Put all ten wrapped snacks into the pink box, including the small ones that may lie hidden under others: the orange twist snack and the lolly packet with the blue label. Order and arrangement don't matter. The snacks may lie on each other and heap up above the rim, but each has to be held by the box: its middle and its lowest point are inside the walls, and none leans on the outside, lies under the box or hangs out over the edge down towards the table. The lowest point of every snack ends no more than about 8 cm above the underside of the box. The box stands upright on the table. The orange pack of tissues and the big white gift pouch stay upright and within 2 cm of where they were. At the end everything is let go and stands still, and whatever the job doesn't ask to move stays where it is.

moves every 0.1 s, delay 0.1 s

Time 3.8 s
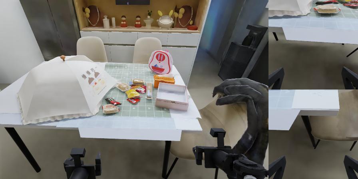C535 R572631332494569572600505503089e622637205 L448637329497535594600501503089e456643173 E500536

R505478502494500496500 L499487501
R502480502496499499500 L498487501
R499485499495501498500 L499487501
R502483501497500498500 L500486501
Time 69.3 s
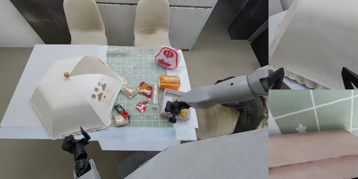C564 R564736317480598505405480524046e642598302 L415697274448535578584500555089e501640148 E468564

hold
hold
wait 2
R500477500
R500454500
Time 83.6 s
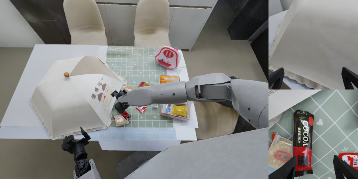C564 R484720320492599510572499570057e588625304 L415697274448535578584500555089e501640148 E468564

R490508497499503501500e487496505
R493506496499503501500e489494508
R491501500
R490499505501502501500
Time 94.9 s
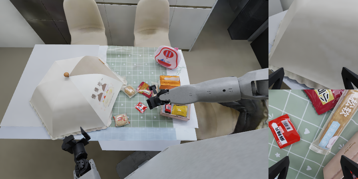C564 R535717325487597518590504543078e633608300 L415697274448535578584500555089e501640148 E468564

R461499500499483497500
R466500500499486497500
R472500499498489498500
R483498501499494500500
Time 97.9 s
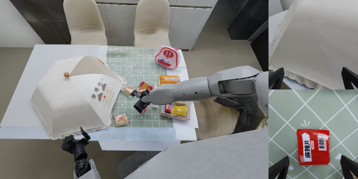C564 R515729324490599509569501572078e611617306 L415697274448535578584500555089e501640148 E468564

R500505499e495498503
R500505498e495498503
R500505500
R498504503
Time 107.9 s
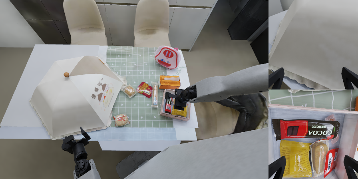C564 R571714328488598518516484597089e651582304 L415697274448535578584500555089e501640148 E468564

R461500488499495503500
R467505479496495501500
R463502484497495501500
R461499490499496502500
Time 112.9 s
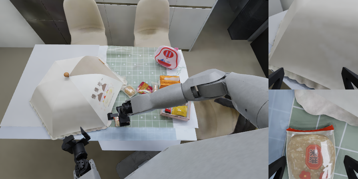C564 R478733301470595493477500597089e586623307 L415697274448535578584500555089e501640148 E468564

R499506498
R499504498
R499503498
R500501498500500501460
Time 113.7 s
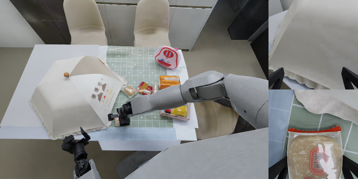C564 R478736301470595493477500597078e585624306 L415697274448535578584500555089e501640148 E468564

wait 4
R500476499
R500454500
R504441501499502502490
R513443510499504503490
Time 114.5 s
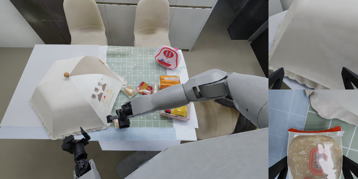C564 R478726295470595490477503597078e590622307 L415697274448535578584500555089e501640148 E468564

R527464516500505502490
R538485513499505501490
R541494509499505501490
R543498505498504501490
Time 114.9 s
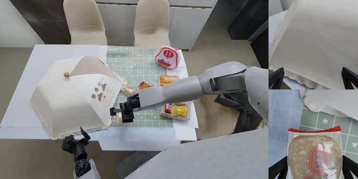C564 R486713302466594492483503599078e603616311 L415697274448535578584500555089e501640148 E468564

R542499504497504501490
R540499507498505501490
R525498506499503500490
R526499505499503500490
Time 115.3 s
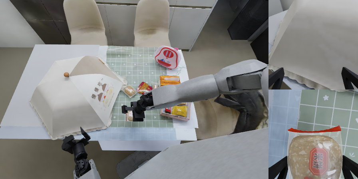C564 R502713303464593491488506599078e617611309 L415697274448535578584500555089e501640148 E468564

R530497506498504501490
R537497505498504501490e529480498
R529500506
R529500508500503500490
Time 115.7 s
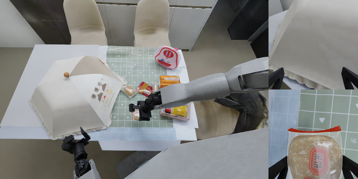C564 R513713304463592489492508599078e625606308 L415697274448535578584500555089e501640148 E468564

R530497507498504501490
R536497506497505501490
R528499506499503499490
R529499507500503499490
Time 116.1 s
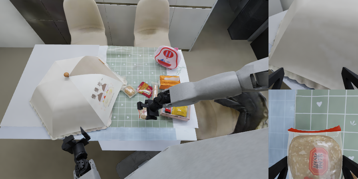C564 R524713306461591489497510599078e633601307 L415697274448535578584500555089e501640148 E468564

R532497506499504500490
R536497505497504500490
R527499505498503499490
R528499508500503498490
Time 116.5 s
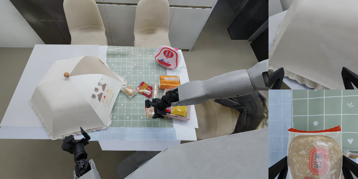C564 R535713308461591489501513599078e640595306 L415697274448535578584500555089e501640148 E468564

R532498506499504499490
R537498506498504500490
R527498505499503499490
R528498507499503498490e514487492
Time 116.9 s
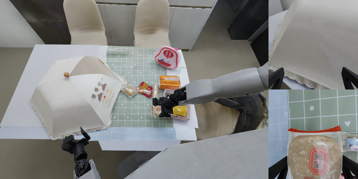C564 R546713310460591489506515599078e646590304 L415697274448535578584500555089e501640148 E468564

R532498507498504499490e516485491
R539500502498504498490
R531501499498503497490
R529499504499503498490
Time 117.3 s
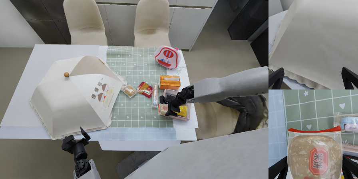C564 R557713312462592489511517598078e651585301 L415697274448535578584500555089e501640148 E468564

R530497507499504499490
R536497507498504499490
R527498505498503499490
R529502507499503497490
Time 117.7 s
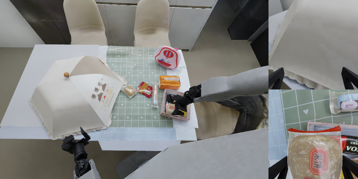C564 R568713313462592488515519597078e655580300 L415697274448535578584500555089e501640148 E468564

R530504506499504498490
R531504505499504499490
R524503501499503498490
R516509502
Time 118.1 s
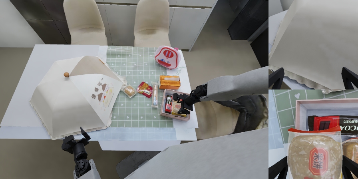C564 R578715315464592488520520596078e657577299 L415697274448535578584500555089e501640148 E468564

R506513503
R503514502500501500490
R499512498
R500509498
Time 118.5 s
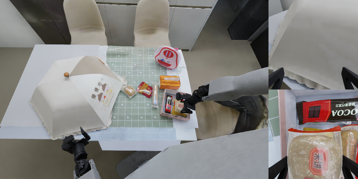C564 R584720317466593489523519596078e657578299 L415697274448535578584500555089e502640148 E468564

R501507499
R502506501499501500490
R502506500
R501506500
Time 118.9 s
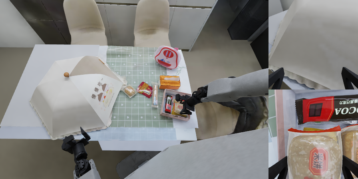C564 R584724317465593488523520595078e656581299 L415697274448535578584500555089e502640148 E468564

R500505499
R500502499
hold
hold
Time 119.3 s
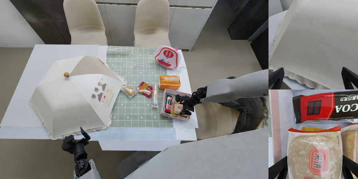C564 R584726317465593488523521595078e655582299 L415697274448535578584500555089e502640148 E468564

hold
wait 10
R500499500500500500514
R500499501500500500508
R500498500500500500507
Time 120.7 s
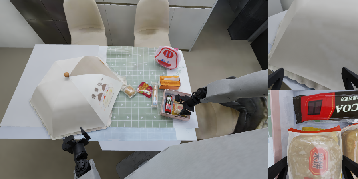C564 R584726316465593488523521595081e655583299 L415697274448535578584500555089e502640148 E468564

hold
hold
hold
R495478503
R490457505
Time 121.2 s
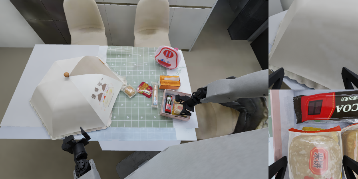C564 R584725316465593488523521595085e655582299 L415697274448535578584500555089e502640148 E468564

R480463511501503499500
R473479523503505498500
R468491522502506497500
R460495513500505499500
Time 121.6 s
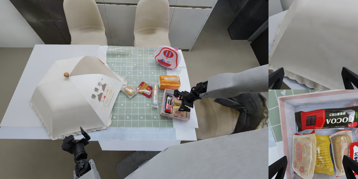C564 R578715321468594491529519594085e657577300 L415697274448535578584500555089e501640148 E468564

R460498513501505499500
R462500516501506498500
R475499510500504499500
R476499511501504499500e490516500
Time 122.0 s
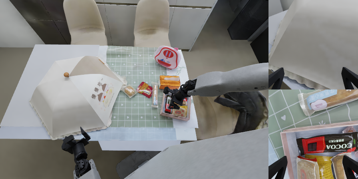C564 R563714325469595493536519592085e651585302 L415697274448535578584500555089e501640148 E468564

R472500513501505498500
R468501516501506497500
R479504501499503498500
R474500506500503500500
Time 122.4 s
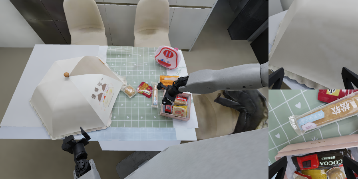C564 R554715331473596497543515589085e646591303 L415697274448535578584500555089e501640148 E468564

R469499513501505499500
R464498520502507498500
R474497514501504499500
R473499507500503499500
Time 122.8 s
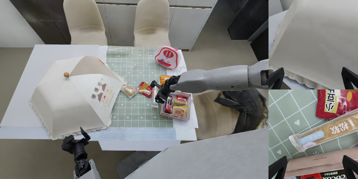C564 R544716336475597500550513586085e639598304 L415697274448535578584500555089e501640148 E468564

R471500510500505498500
R466500516501506497500
R473497511501503500500
R472497510500503500500e478506510
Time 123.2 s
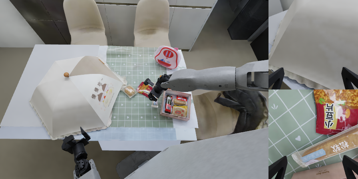C564 R534717341479598502556510582085e631605306 L415697274448535578584500555089e501640148 E468564

R470500511500505498500e473508511
R466498522502506497500
R470494516502504500500
R471496509500503500500
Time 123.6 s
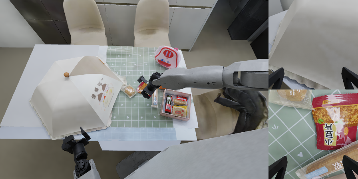C564 R524717346482598505562508578085e621609308 L415697274448535578584500555089e501640148 E468564

R471500510500505498500e471506510
R467501517501506497500e464506512
R475496513501503499500
R469491516502504500500
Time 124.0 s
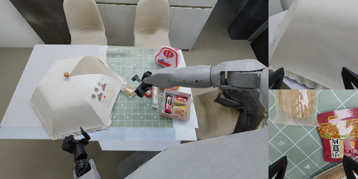C564 R515719349486599505567506574085e611612311 L415697274448535578584500555089e501640148 E468564

R468497513501505499500
R472502515501505497500e466501510
R474499507500503499500e472495512
R477498509501502500500
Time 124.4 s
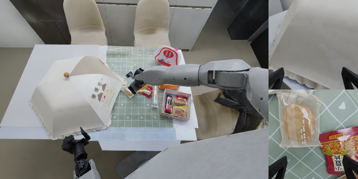C564 R505720353489599507572503570085e600615313 L415697274448535578584500555089e501640148 E468564

R483502512502503500500
R490508508501503499500
R492507504e484496506
R493506503500502499500e486493508
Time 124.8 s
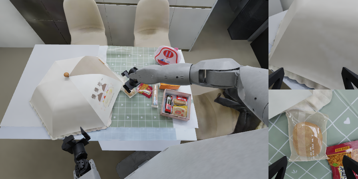C564 R498721356489599509574502568085e592615315 L415697274448535578584500555089e501640148 E468564

R493502506
R488496510
R490499506501501501500
R493503503501501500500
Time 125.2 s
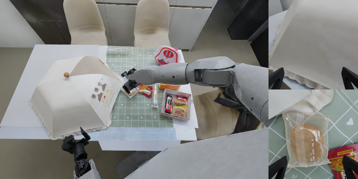C564 R497724358490599509575501566085e588614316 L415697274448535578584500555089e502640148 E468564

R495502502e491493506
R497500500e494492507
R497495504
R496493507
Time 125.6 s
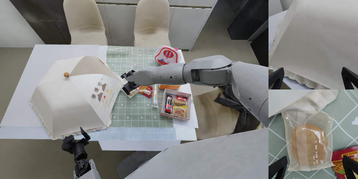C564 R496726356491599509575501566085e586614317 L415697274448535578584500555089e502640148 E468564

R498495504
R499498501
hold
R500498501
R500498501
R500498501
hold
R499498500
R499498500
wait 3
R497507499500500500505
R494514497500499500505
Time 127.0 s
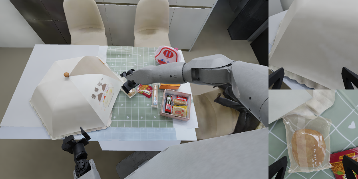C564 R496726358491599510576501565086e585614317 L415697274448535578584500555089e502640148 E468564

R493515495
R493514492499498499500
R495511495
R496509496
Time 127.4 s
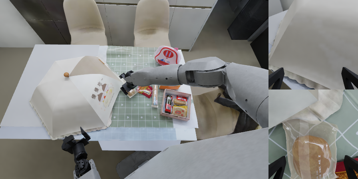C564 R493731358490599510575501567089e580615316 L415697274448535578584500555089e502640148 E468564

R499505497e494495503
R500506497e495495504
R499504500
R498503504
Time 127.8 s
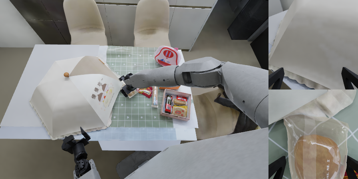C564 R493734356491599509574501567089e577615316 L415697274448535578584500555089e502640148 E468564

R498503500
R499503498
R500502497500499500460
R501502498500499500460
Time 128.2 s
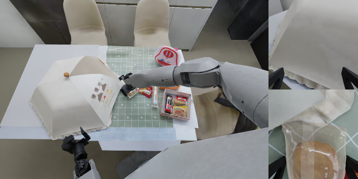C564 R492735357491599509574501567082e576616316 L415697274448535578584500555089e502640148 E468564

R501501498500500500460
R501501498500500500460
R501501498500500500460
R501500498500500500460
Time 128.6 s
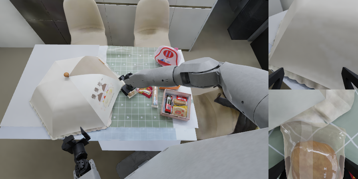C564 R492735357490599509574501567074e576615316 L415697274448535578584500555089e502640148 E468564

R501500498
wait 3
R500476500
R500454500
R502441500499497501490
R506438509501495500490
